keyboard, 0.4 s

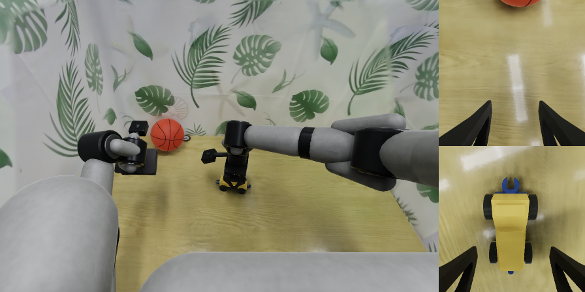R 60 595 433, 1 100 0, 18 0 98, 71. L -212 506 409, 0 86 50, 100 0 0, 46. Base. Camera 647, 1 72 70, 100 -1 0

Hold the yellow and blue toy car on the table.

R> a1 f16 s1
